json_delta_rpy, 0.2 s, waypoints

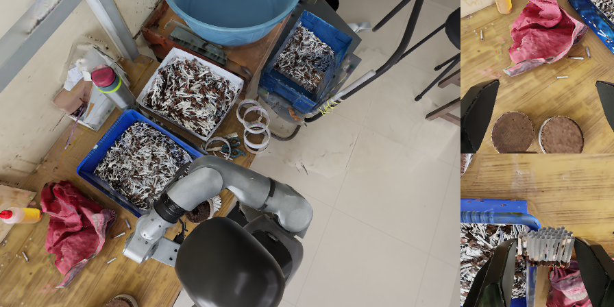R 219 117 107, 16 3 -99, -17 99 1, 45. L 215 364 205, 71 -34 -62, -40 -92 4, 82. Camera 92 -36 794, 16 -20 -97, -75 -66 1

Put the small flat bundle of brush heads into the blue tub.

{"right": {"position": {"x": 16.4, "y": -26.5, "z": -3.9}, "rotation": {"roll": -0.5, "pitch": -0.1, "yaw": 1.5}, "grip": 0.38}, "left": {"position": {"x": 0.0, "y": -0.1, "z": 0.1}}}
